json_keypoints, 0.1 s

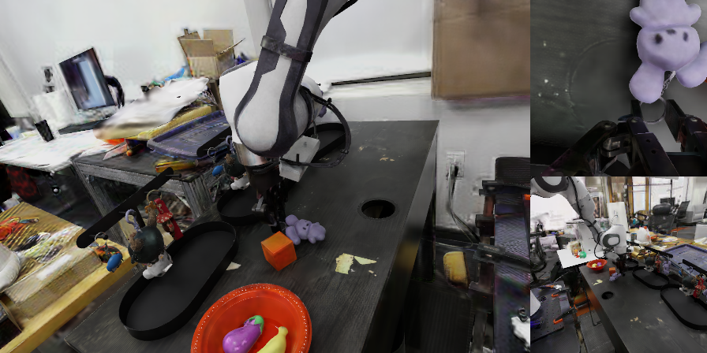R 590 82 25, -1 1 -100, -11 99 1, 29. Camera 243 539 449, 54 -70 -46, -84 -50 -22
{"arm": {"points": [591.5, 81.3, 144.7, 592.6, 57.8, 24.5, 587.0, 106.2, 24.9]}}

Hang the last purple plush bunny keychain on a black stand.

{"arm": {"points": [593.8, 83.2, 140.7, 594.5, 73.3, 20.7, 592.3, 93.2, 20.8]}}
